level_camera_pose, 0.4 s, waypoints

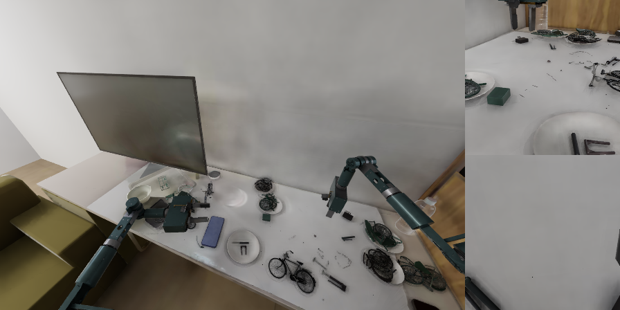R 473 657 507, 0 100 -1, 49 1 87, 59. L -119 572 434, 100 0 2, 2 0 -100, 63. Base. Camera 746, -1 54 84, 100 1 0
R618664377500600499549501587059 L470643359600500502502500400063 B500500500

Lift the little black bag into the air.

R648673384500600499563501577060 L470643359600500502502500400062
